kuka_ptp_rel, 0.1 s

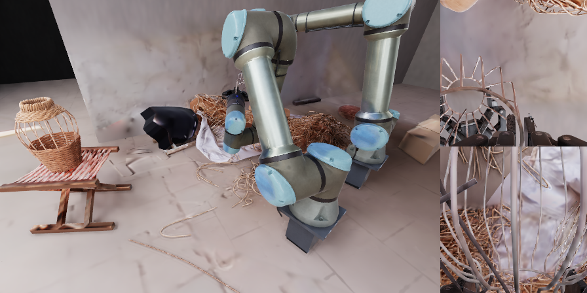R joints 95 -78 85 -99 -97 68, 575 -96 424, 5 -11 -99, 88 47 0, 84. L joints 72 -53 131 -268 -117 0, 532 88 413, 70 -70 16, 70 71 7, 11. Camera -160 794 670, 65 -57 -50, -66 -75 0

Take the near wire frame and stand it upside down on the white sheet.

R: GRIP(44.5)
L: PTP_REL {A1 0.04, A2 -0.17, A3 -0.07, A4 0.26, A5 -0.04, A6 0.01}
L: GRIP(0.5)
